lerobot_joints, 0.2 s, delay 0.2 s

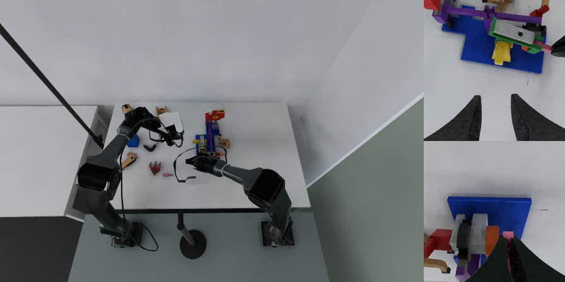R joints 55 109 -70 -29 42 -112, 301 -7 75, 45 2 -89, -7 100 -1, 8. L joints -13 101 -82 -35 61 75, 374 104 173, 19 -49 -85, -95 -30 -3, 30. Camera -120 -36 980, 50 -1 -87, 0 -100 1
{"right_j1.pos": 54.6, "right_j2.pos": 109.3, "right_j3.pos": -69.9, "right_j4.pos": -28.5, "right_j5.pos": 41.6, "right_j6.pos": -112.5, "right_grip.pos": 8, "left_j1.pos": -13.0, "left_j2.pos": 101.1, "left_j3.pos": -81.6, "left_j4.pos": -34.9, "left_j5.pos": 61.2, "left_j6.pos": 74.8, "left_grip.pos": 32}

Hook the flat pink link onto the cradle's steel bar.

{"right_j1.pos": 54.3, "right_j2.pos": 110.0, "right_j3.pos": -70.1, "right_j4.pos": -27.7, "right_j5.pos": 41.4, "right_j6.pos": -112.8, "right_grip.pos": 0, "left_j1.pos": -13.0, "left_j2.pos": 101.1, "left_j3.pos": -81.6, "left_j4.pos": -34.9, "left_j5.pos": 61.2, "left_j6.pos": 74.8, "left_grip.pos": 32}
